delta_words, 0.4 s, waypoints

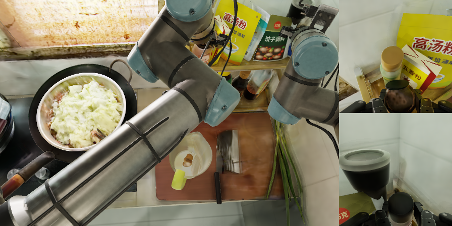R 400 519 518, 40 54 74, 88 0 -47, 44. L 102 521 496, 24 84 48, 90 -1 -43, 47. Camera 911, 0 90 45, 100 0 0

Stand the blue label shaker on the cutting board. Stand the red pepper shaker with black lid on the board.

R left 1 up 25 near 3 close 40 L up 23 near 3 tipaway 0 close 40
